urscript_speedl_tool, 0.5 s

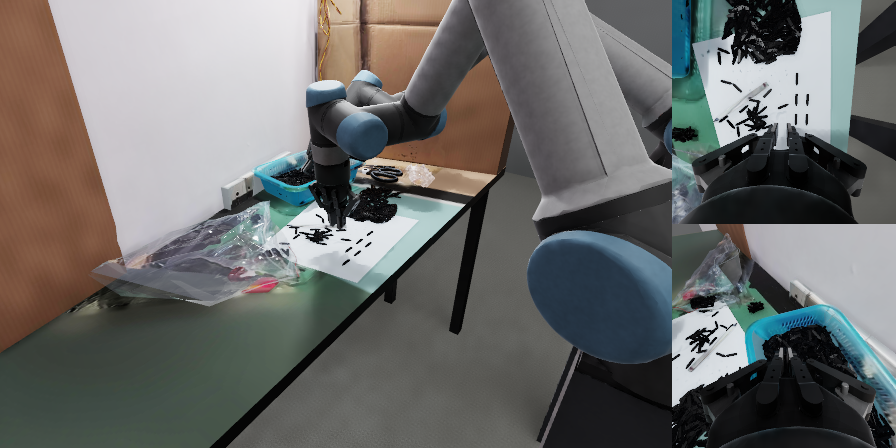R -78 459 1109, -59 75 -31, -46 1 89, 5. L 1 471 831, 7 99 9, 80 0 -61, 15. Camera 549, 0 50 86, 100 0 0

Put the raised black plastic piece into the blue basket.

speedl(in_tool([-0.013, 0.022, 0.008, -0.05, -0.02, 0.06]), a=5) # right
rq_move(255) # right
speedl(in_tool([-0.006, 0.019, 0.018, 0.00, -0.08, -0.01]), a=5) # left
rq_move(210) # left
